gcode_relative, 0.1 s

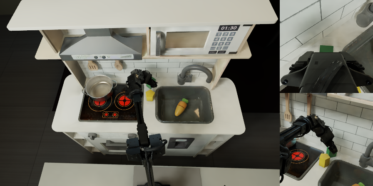R 453 -4 106, 45 -38 -81, -65 -76 1, 45. Camera 0 -1 797, 49 5 -87, -1 -100 -7

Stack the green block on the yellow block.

G91 G1 X1.3 Y-1.2 Z-3.7 A0.0 B0.0 C0.0 S45.9
